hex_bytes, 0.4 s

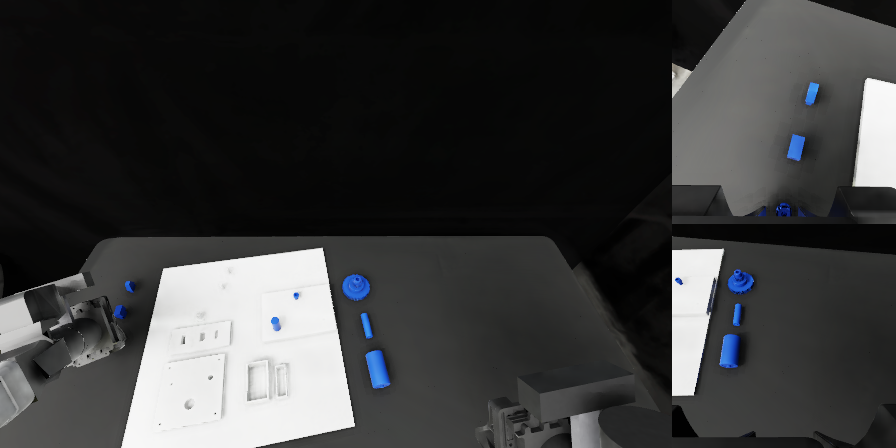R 218 456 41, -12 72 68, 99 1 17, 49. L -431 605 205, -27 76 59, 91 0 42, 29. Camera 621, 1 76 65, 100 -2 0

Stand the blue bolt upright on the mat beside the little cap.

80080080080080080056284180352C8017E97FD9A5
